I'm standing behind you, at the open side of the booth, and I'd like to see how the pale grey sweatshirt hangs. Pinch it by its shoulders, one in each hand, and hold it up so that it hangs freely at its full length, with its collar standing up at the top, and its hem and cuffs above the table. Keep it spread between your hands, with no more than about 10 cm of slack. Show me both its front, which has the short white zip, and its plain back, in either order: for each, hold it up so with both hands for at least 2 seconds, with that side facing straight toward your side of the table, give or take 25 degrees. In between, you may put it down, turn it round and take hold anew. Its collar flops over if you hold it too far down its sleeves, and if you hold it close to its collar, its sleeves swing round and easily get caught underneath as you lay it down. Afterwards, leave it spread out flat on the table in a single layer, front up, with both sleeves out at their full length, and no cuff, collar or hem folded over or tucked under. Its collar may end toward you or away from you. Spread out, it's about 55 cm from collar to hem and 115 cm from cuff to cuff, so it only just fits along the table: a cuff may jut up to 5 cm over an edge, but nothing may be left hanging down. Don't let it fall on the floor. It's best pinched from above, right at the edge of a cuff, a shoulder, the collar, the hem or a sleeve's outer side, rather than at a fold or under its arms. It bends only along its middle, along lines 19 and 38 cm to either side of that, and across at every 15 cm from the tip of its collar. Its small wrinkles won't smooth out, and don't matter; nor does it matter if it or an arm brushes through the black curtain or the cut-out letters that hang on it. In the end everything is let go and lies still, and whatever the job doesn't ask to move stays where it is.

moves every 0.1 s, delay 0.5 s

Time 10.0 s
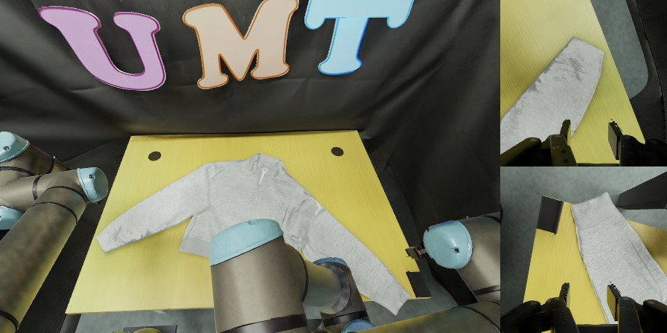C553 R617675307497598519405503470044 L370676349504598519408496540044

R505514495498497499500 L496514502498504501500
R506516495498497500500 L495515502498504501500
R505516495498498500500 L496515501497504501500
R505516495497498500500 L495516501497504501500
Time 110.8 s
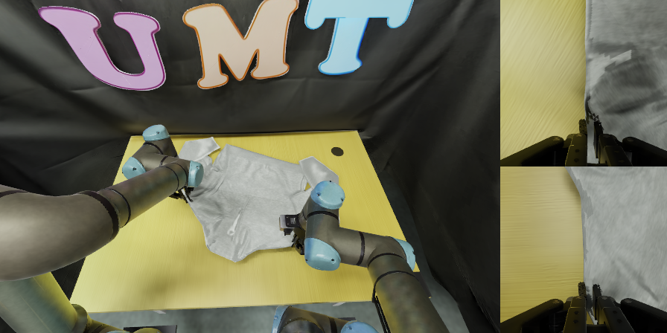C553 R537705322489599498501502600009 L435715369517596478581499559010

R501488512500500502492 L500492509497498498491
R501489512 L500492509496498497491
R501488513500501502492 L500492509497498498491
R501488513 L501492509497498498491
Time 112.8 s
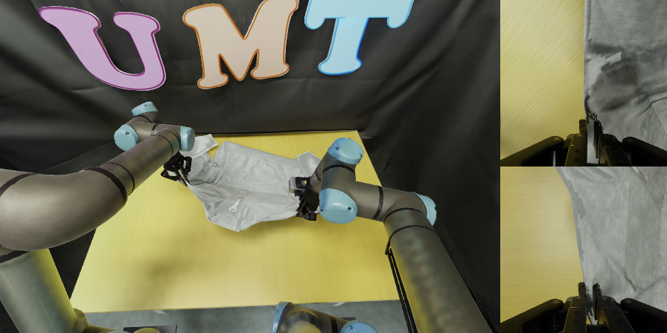C553 R539686341481598499502502600009 L435702381533588466572500570010

R501490511 L501492506499497498491
R502491512 L500492506499497498491
R502490512 L500491506499496498491
R502490513 L500491506498495498491
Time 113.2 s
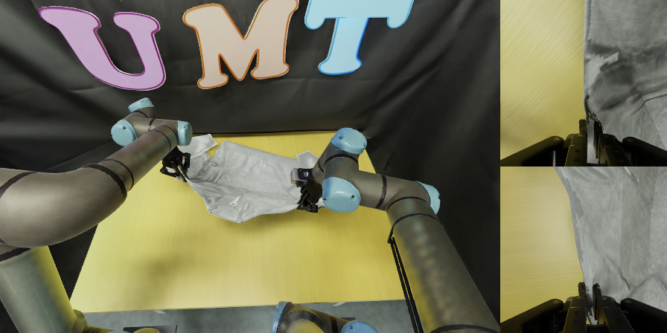C553 R540682345480598499503502600009 L435699383537586465569500573010

R501489513500500501492 L500491506499496499491
R501489513 L500491506499496499491
R501489513 L500491506499496498491
R502489513500500501492 L500490507499496498491
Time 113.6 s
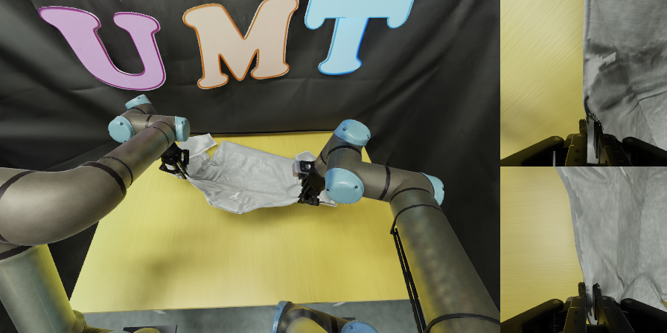C553 R541678350478598500503501600009 L435696385540584465565500576009

R502491512 L500492506499496498491
R504480525500499502492 L501483511498492497491
R506470538 L501474517497487496491
R507460551500499503492 L501466521497484495491
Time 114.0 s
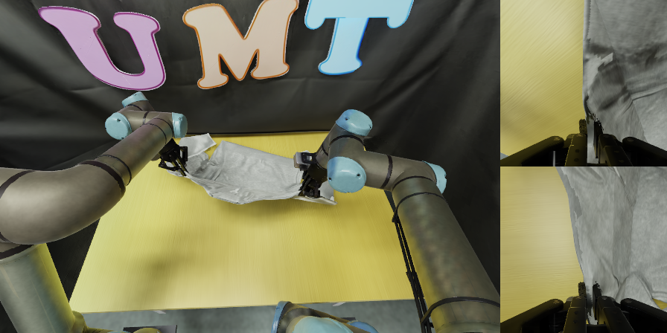C553 R541674355478597500503501600009 L435693387544583466561500579009

R506462550 L500466521497484496491
R506462551500498502492 L500465520498484496491
R506463550 L501463522499484497491
R506463551500497501492 L502463521499484497491
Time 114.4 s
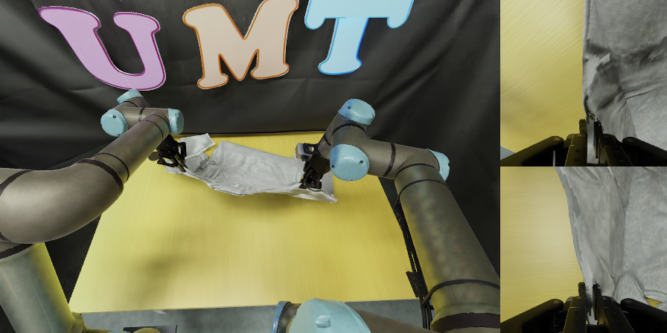C553 R542671359477597500503501600009 L435690389547582467557500582009

R505463551 L502461522500485497491
R505462551501498501492 L502461522500486498491
R504462550501498501492 L503460523500486498491
R504461550503498501492 L504458525500487499491
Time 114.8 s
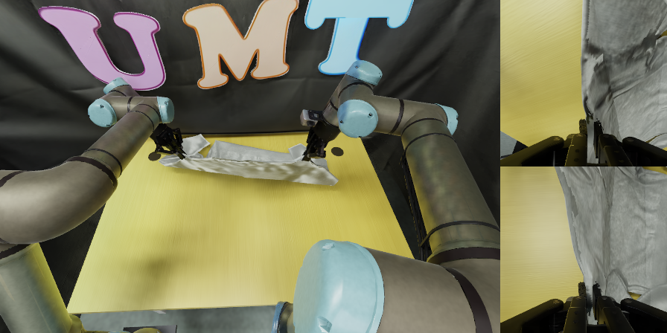C553 R544655380474597499501501600009 L435677397559577475538501593009

R504461550505499501492 L504457525500488499491
R504459549509501501492 L504455529501489499491
R504458548512502501492 L505456530500490499491
R504456546516504500492 L505455534502491499491
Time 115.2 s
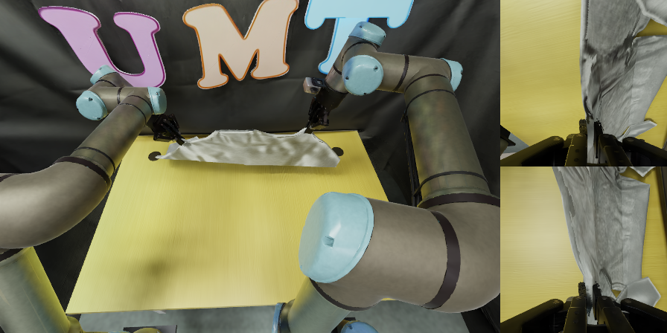C553 R546641398473596499499500600009 L436664405565575486520501598009

R504455544518505500492 L505453534503492500491
R504454540520506501492 L505453535505492500491
R504454538520506501492 L505453535507491500491
R504453534521507501492 L504452533510490500491
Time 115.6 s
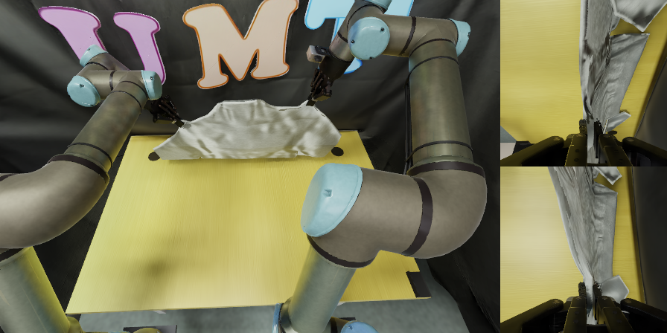C553 R547626416472596507498492600009 L437649415567574496505501600009

R503449531521507500492 L504449531512489500491
R502455522518505500492 L503456523511490500491
R502464516513504500492 L503462517509492500491
R501480507507502500492 L502479507505496500491
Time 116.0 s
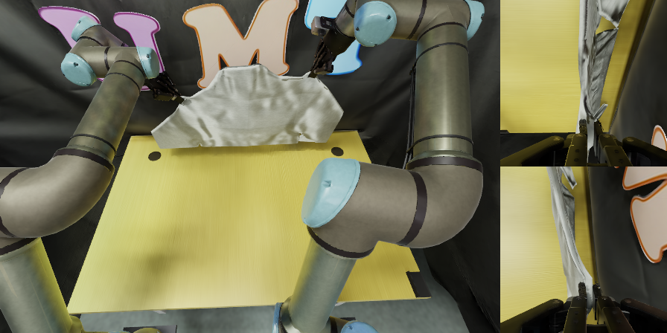C553 R548612430473592527503473596009 L438635425567574505496498600009

R501491503503501501492 L501489503
L500497500
R500498500 L500496500
R500498499 L501497500
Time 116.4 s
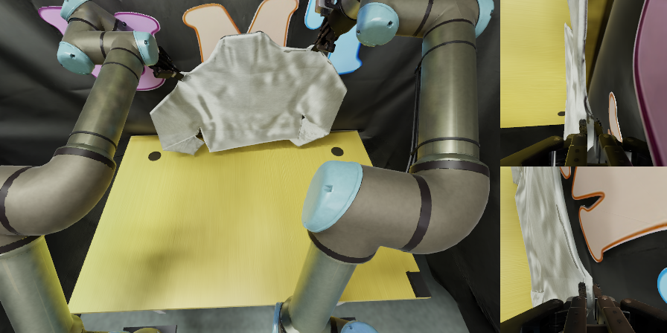C553 R549596442475582551511450586009 L439618437565573522483485597009

hold
hold
hold
hold
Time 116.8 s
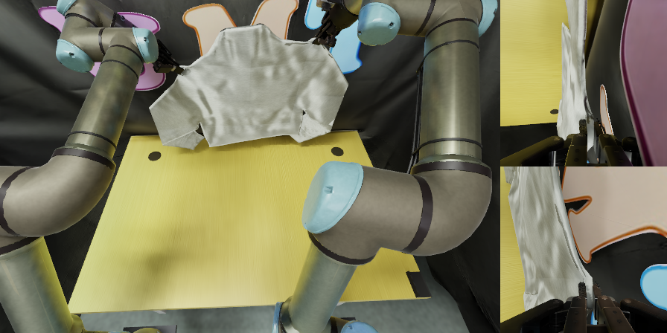C553 R549591444475579556513445583009 L439614439564572528479481596009

hold
hold
hold
hold
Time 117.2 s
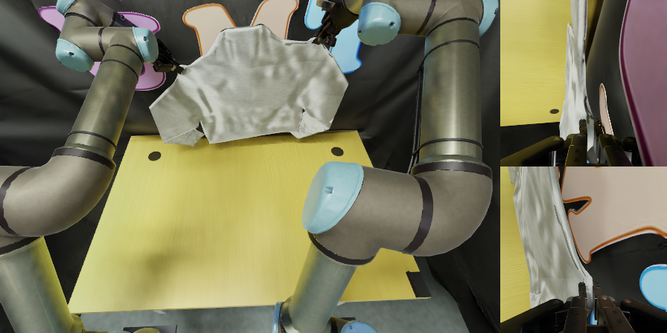C553 R549591444475579556513445583009 L440613439564572528480481596009

hold
hold
hold
hold
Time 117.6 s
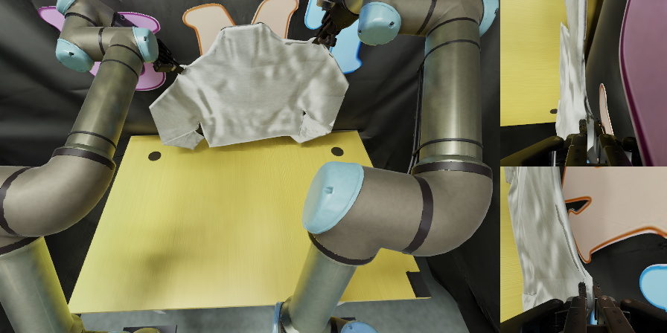C553 R550591444475579556513445583009 L440613439564572528480481596009

hold
hold
hold
hold
